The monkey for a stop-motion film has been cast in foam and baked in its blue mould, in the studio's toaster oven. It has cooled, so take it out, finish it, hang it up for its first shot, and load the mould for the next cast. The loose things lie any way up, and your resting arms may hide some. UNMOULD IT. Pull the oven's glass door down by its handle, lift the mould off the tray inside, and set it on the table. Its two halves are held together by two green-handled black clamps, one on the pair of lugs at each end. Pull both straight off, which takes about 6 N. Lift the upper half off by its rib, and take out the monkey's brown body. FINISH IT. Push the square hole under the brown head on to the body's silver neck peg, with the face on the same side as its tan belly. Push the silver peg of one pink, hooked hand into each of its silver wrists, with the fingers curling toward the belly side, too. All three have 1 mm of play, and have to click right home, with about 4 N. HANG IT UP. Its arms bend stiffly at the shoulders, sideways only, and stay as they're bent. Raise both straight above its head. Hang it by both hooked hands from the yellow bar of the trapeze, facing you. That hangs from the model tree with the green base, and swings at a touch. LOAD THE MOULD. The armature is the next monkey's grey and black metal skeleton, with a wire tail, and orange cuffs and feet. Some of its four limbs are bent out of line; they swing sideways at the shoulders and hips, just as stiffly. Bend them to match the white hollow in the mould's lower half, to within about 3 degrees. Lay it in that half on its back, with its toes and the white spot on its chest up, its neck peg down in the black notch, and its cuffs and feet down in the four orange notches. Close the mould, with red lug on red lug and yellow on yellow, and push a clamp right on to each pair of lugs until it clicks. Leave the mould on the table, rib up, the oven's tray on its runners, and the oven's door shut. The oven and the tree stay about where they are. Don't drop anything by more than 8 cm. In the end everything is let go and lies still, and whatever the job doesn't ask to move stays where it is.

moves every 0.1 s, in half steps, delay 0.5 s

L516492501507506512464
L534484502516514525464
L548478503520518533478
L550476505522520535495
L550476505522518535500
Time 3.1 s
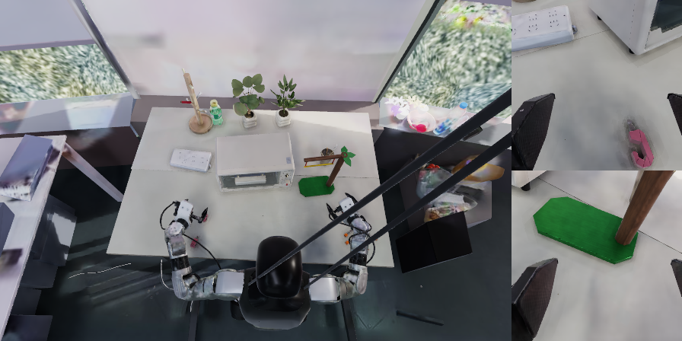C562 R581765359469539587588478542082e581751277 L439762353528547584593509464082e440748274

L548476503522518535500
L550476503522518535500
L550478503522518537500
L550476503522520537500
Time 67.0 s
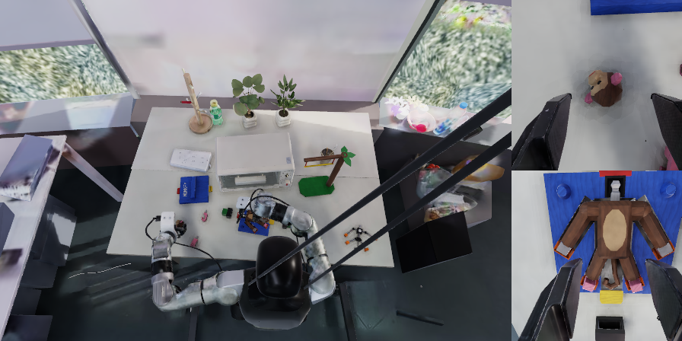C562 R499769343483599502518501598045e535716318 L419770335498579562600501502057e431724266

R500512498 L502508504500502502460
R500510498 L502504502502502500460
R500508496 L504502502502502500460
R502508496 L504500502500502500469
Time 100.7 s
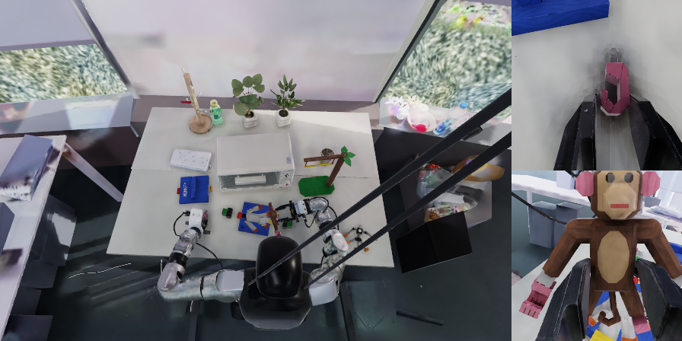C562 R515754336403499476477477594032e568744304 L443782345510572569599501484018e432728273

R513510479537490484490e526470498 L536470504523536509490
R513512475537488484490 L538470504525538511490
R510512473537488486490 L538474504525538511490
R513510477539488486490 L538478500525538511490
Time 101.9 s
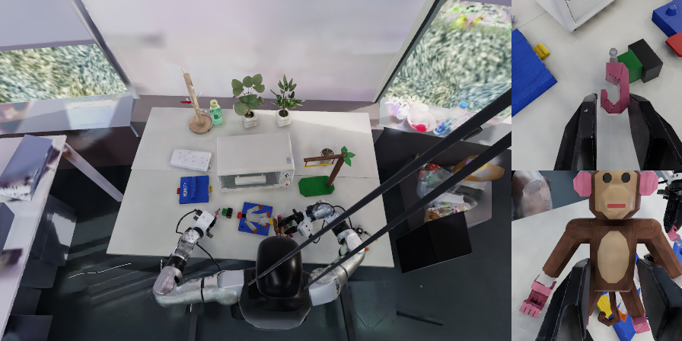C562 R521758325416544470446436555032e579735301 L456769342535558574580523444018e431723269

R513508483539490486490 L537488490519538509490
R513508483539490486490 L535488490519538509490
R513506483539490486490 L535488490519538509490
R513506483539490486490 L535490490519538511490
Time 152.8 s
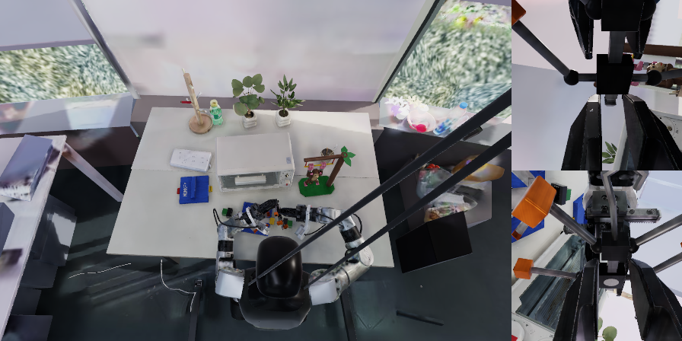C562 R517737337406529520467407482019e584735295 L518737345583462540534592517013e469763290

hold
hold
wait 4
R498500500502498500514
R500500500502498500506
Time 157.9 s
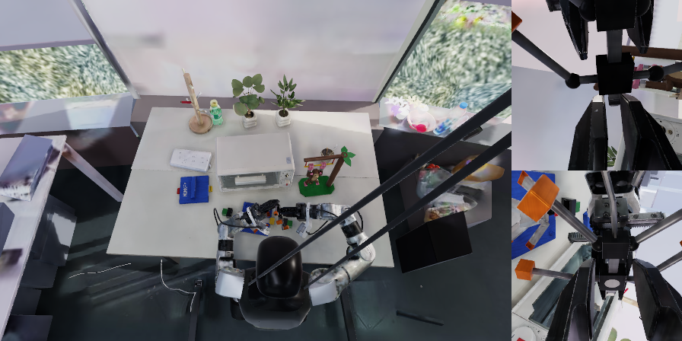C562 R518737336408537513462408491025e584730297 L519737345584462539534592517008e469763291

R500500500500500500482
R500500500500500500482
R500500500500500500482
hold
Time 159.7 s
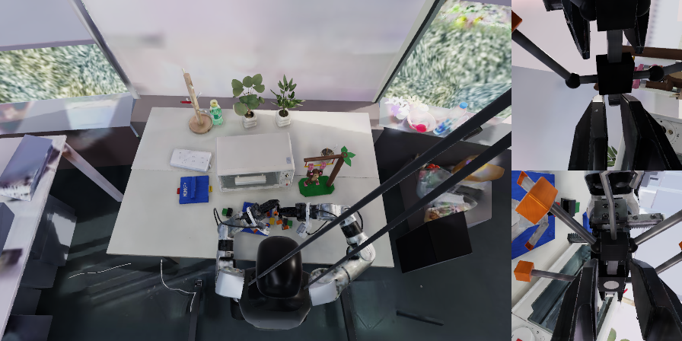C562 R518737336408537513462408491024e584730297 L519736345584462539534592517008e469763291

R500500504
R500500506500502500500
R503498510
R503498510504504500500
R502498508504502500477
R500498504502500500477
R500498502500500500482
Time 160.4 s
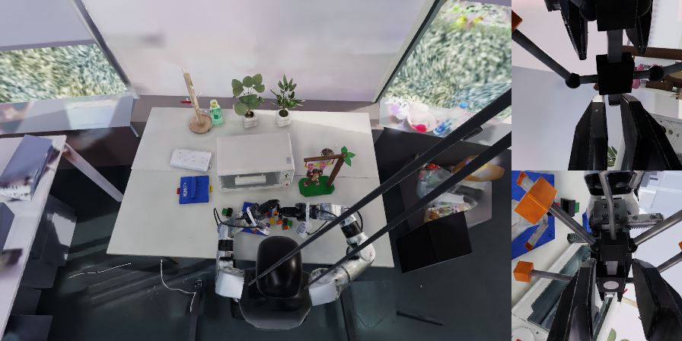C562 R518737336408536513462408491024e584730297 L519736345584462539534592517008e469763291

R500498502500500500482
R500498502500500500482
hold
hold
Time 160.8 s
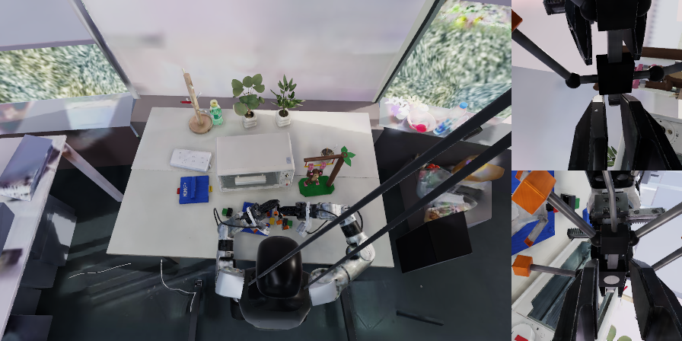C562 R518737337408536514462408491020e584730297 L519737345584462539534592517008e469763291

hold
hold
hold
hold
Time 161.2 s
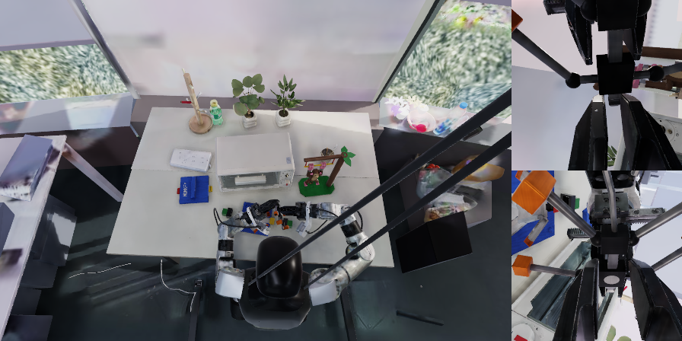C562 R518737337408536514462408491020e584730297 L519737345584462539534592517008e469763291

hold
hold
L500500498500500500514
L500500500500500500511
L500500500500500500508
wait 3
L488506495
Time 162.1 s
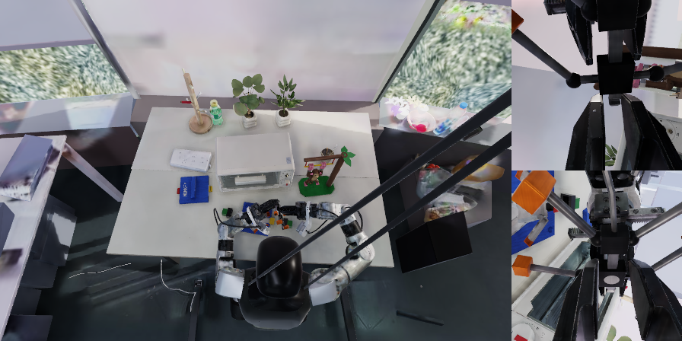C562 R518737338408536514462408491020e584730298 L519736345584462539534592517014e469763291

L475512489
L465516482492504498482
L463516478486508495482
R500490498 L479512479474512494494
R500480498 L497508480466516494500
R500474500 L507504482461518492500
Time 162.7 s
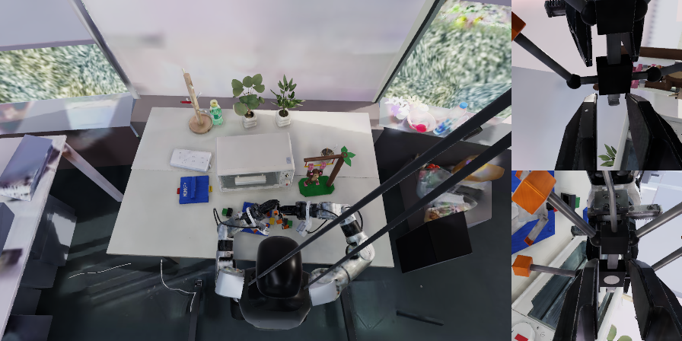C562 R518737338408536515462408491020e584730298 L518737344584462539534593517018e468763290

R500474500 L509502481461520492500
R500486500 L509504483459520492500
L509506481459520492500
L509506481459518492500
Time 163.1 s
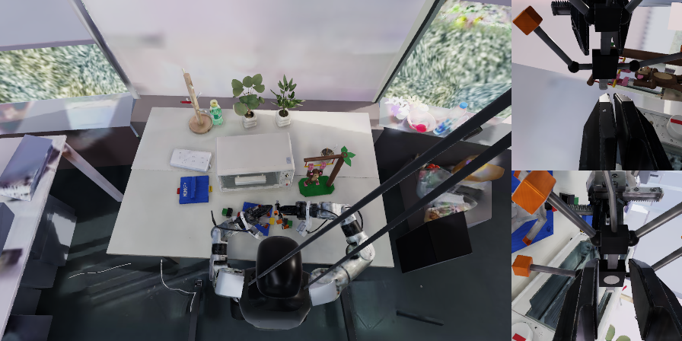C562 R518736338408536514462408490020e584729298 L513740341586465538536593505000e463762287

L509506481459518492500
L509506483460518494500
L509508483458520495500
L509508483458520495500
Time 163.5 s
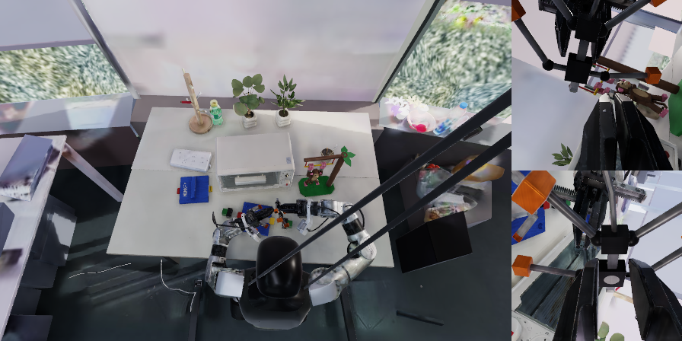C562 R518731338408536514463408490020e584727298 L514741338588470536538591483000e461762286

L509508481460518494500
L509508481460518494500
L509508481460518494500
L503506488474512498500
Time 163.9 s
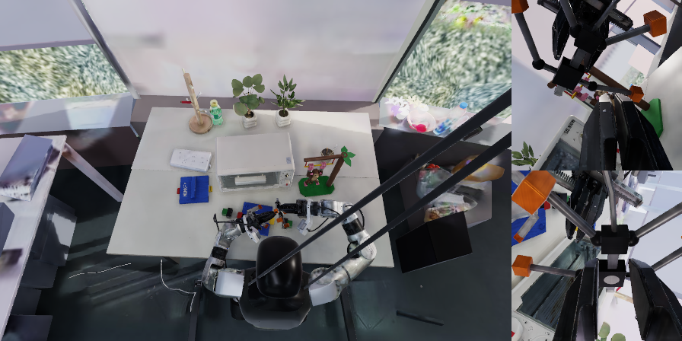C562 R518732338408536514462408490020e584727298 L516742335591475532538581455000e458761284

L503506490476512497500
L503508488474512498500
L503508488474512498500
L505506488474512498500
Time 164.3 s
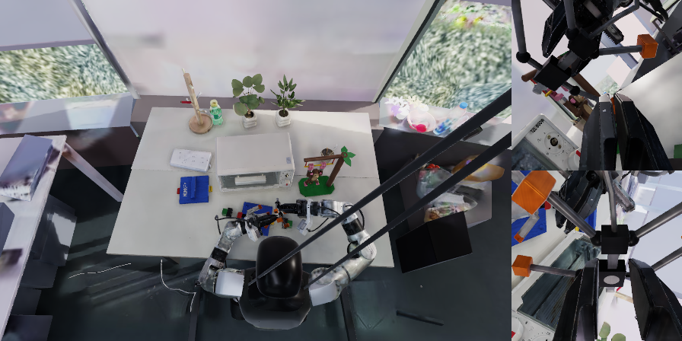C562 R518732338408536514462408490020e584727298 L518742332594479527535568435000e457761283

L505508488470514498500
L505506488474512498500
L502504492484506499500
L500504496494502500500
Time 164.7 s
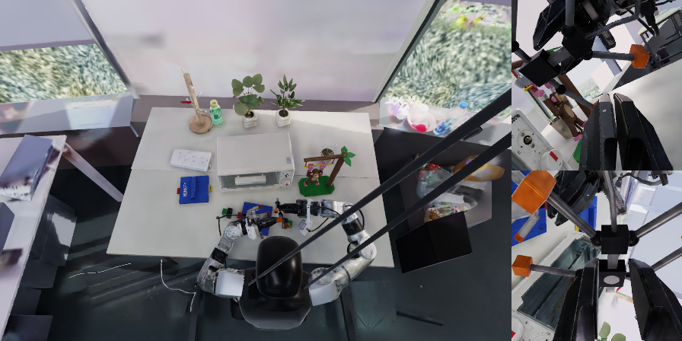C562 R518732338408536514462408490020e584727298 L519743329595480522530553421000e455760283

L498504500
L498504500
L498504500
L498502502
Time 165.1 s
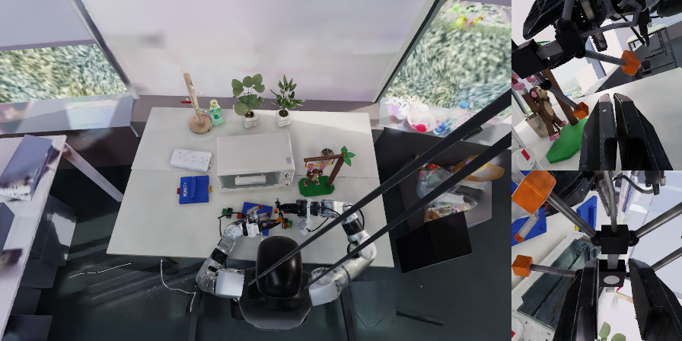C562 R518732338408536514462408490020e584727298 L520744328597481518525540412000e455760282

L498502502
L498502502
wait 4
L502506496
L506512492500500502500
L506510492
L506504494
L518498499
L532494502
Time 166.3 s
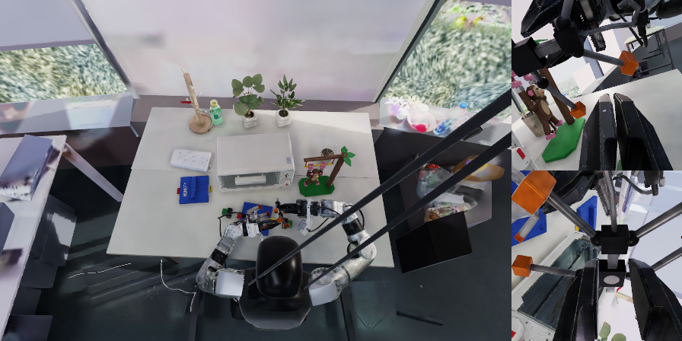C562 R518732338408536514462408491020e584727298 L520744327597482518524538411000e455760282

L542492503
L540494502
L530496500
L515490487
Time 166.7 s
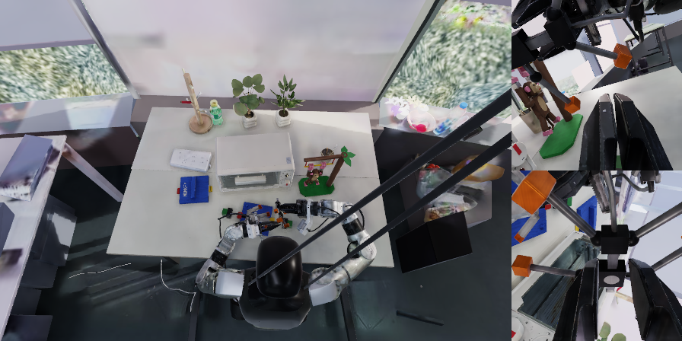C562 R518732338408536514462408491020e584727298 L520746327597483519524538411000e455760282

L507484476
L502480472
L503482476
L503482482
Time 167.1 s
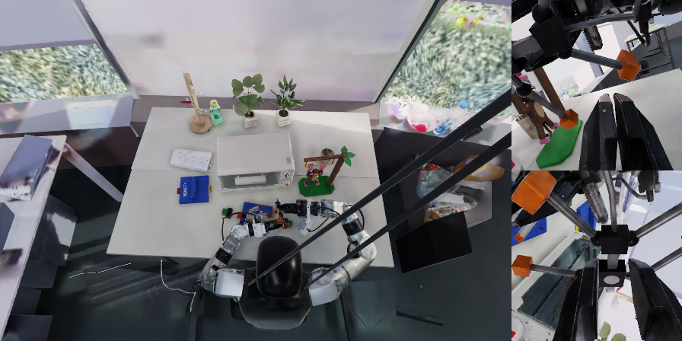C562 R518732338408536514462408491020e584727298 L525745328597483519524538411000e457761284

L503484488504504496500
L504488494504502496500
L504488494504502496500
L504488494504502496500
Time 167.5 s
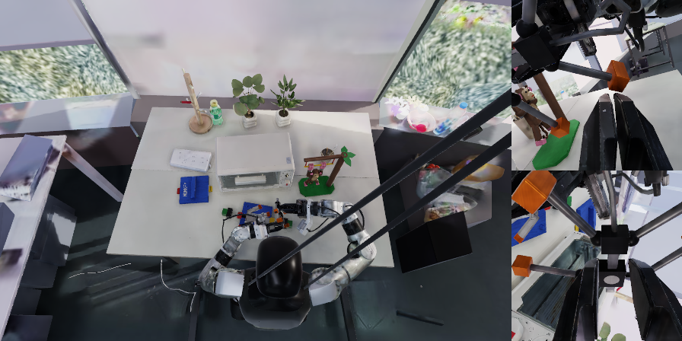C562 R518732337408536514462408491020e584727298 L527744325597485520524537410000e457761282

L504488494504502496500
L504490494
L502490494
L502492496
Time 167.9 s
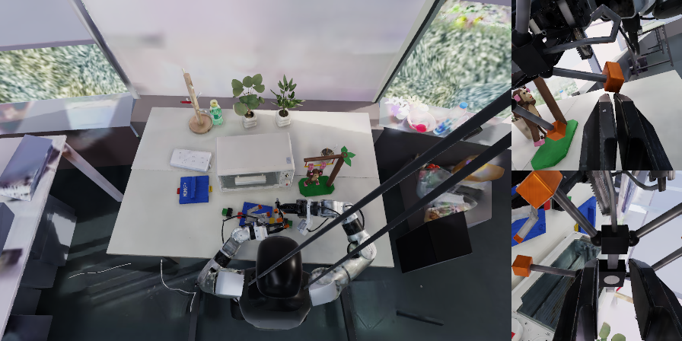C562 R518732337408536514463408491020e584727298 L527743324597485519524538410000e456761282

L502496498
hold
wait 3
L500498500
L498496498
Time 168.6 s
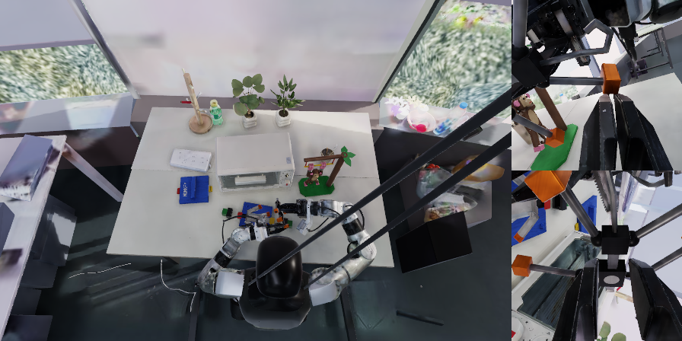C562 R518732338408536515462408491020e584727298 L527742323597483518523539411000e456761282

L498496498
hold
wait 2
L498498498
L498498496
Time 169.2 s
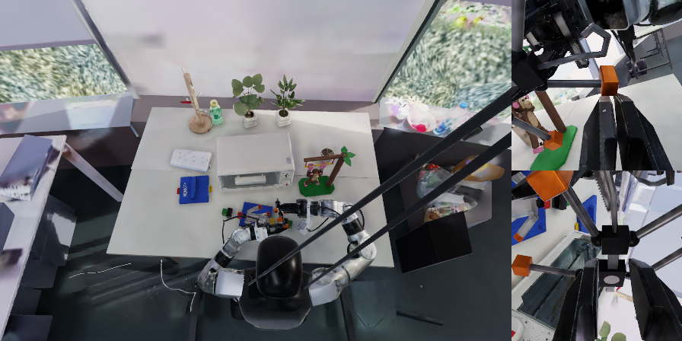C562 R518732338408536515462408491020e584727298 L527742323597483518523539411000e456761282

hold
hold
hold
hold
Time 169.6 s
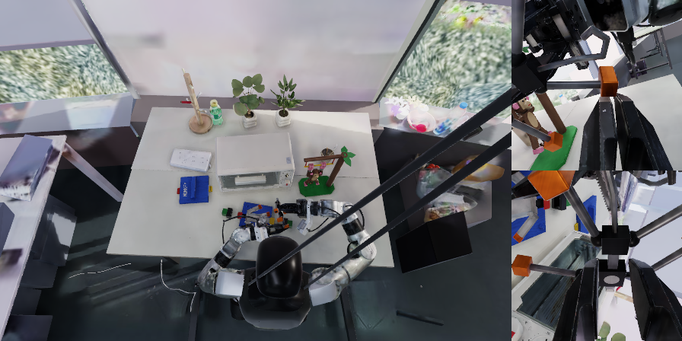C562 R518732338408536515463408491020e584727298 L527741322597483518523539411000e456761282

L500508506
L501514512
L501514512
L501512510
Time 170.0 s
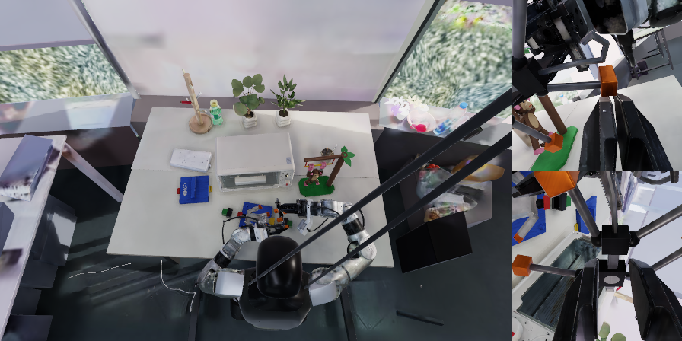C562 R518732338408536514462408490020e584727298 L527741322597483518524539411000e456761281

R500496498 L486514503
R500496500 L472514500
R500496500 L462518496
R500496500 L460518498
L474514500
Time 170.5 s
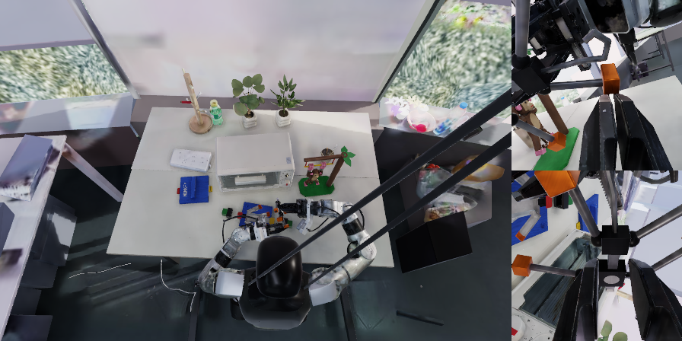C562 R518732338408537515462408491020e584727298 L527741323597482518524539411000e456761282

L488510503
L498520528504498506500
L499530556512496507500
L500536570516494507500
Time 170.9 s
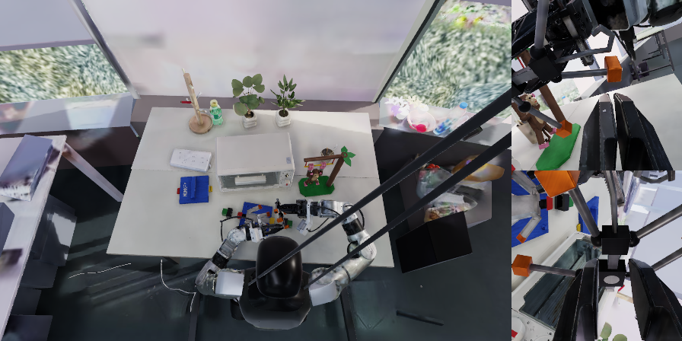C562 R518732337408537514462408491020e584727298 L522742323597481518524539411000e454760280

L498538564513494509500
L497536552509494510500
L498528532504496508500
L500524526504498508500
